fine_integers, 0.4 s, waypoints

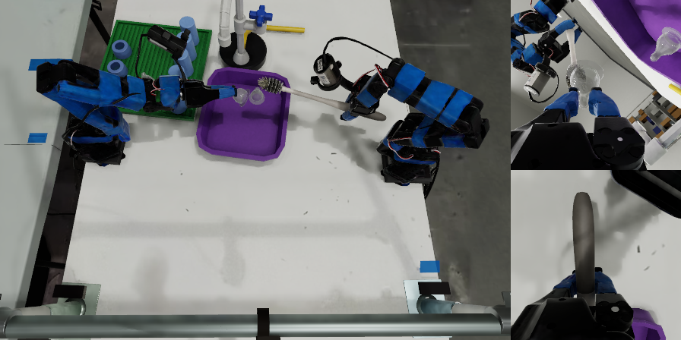R 70 -196 81, 11 17 -98, -99 12 -9, 10. L 83 56 125, 27 -95 -17, 66 31 -69, 8. Camera -276 -11 672, 33 0 -94, 6 -100 2
6963,-19587,8097,-19599,21959,768,983,8264,5617,12530,5211,19333,-14468,838

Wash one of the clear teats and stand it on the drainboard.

6824,-17490,8672,-19762,21689,970,0,9977,7504,15615,2205,18045,-16630,0
